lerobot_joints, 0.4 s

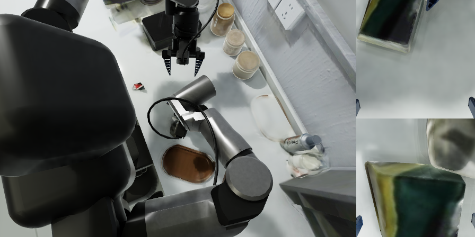R joints -95 -33 93 -107 103 -64 -41, 297 37 47, 8 10 -99, -78 63 0, 100. L joints -67 72 -72 -87 -53 -70 6, 331 184 93, -25 -54 -81, -91 41 1, 97. Camera 174 -158 825, 9 23 -97, 93 -37 0
{"right_j1.pos": -94.7, "right_j2.pos": -32.8, "right_j3.pos": 93.3, "right_j4.pos": -106.6, "right_j5.pos": 103.1, "right_j6.pos": -64.0, "right_j7.pos": -40.7, "right_grip.pos": 99, "left_j1.pos": -67.3, "left_j2.pos": 71.5, "left_j3.pos": -72.5, "left_j4.pos": -87.4, "left_j5.pos": -53.0, "left_j6.pos": -69.9, "left_j7.pos": 6.1, "left_grip.pos": 96}

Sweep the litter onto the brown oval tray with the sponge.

{"right_j1.pos": -97.0, "right_j2.pos": -35.6, "right_j3.pos": 91.3, "right_j4.pos": -111.0, "right_j5.pos": 102.3, "right_j6.pos": -67.0, "right_j7.pos": -31.2, "right_grip.pos": 100, "left_j1.pos": -67.3, "left_j2.pos": 71.5, "left_j3.pos": -72.5, "left_j4.pos": -87.4, "left_j5.pos": -53.0, "left_j6.pos": -69.9, "left_j7.pos": 6.1, "left_grip.pos": 97}
